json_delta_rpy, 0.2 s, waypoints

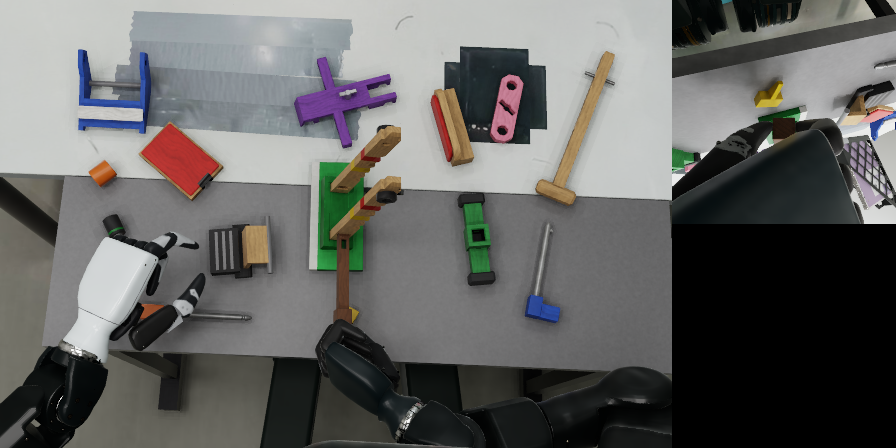R 287 23 50, 71 18 -68, 0 96 26, 19, tips -12 75 196, -5 113 194, -15 81 136, -37 91 130, -58 103 126. L 356 205 120, 33 -89 -32, 88 17 43, 30, tips 17 56 192, 26 140 188, 33 95 136, 54 101 128, 77 112 122. Camera 129 26 1140, 26 1 -96, 3 -100 0

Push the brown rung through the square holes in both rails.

{"right": {"position": {"x": 8.0, "y": 0.2, "z": 0.0}, "rotation": {"roll": 0.6, "pitch": 0.4, "yaw": 0.2}, "grip": 0.00, "thumb": {"thumb_x": 0.0, "thumb_y": -0.2, "thumb_z": 0.0}, "index": {"index_x": 0.0, "index_y": 0.1, "index_z": 0.0}}, "left": {"position": {"x": 0.5, "y": -0.1, "z": 0.8}, "rotation": {"roll": -0.1, "pitch": -0.2, "yaw": 0.0}, "grip": 0.38, "thumb": {"thumb_x": 0.2, "thumb_y": 1.1, "thumb_z": 0.5}, "index": {"index_x": 0.0, "index_y": -0.7, "index_z": -0.1}}}
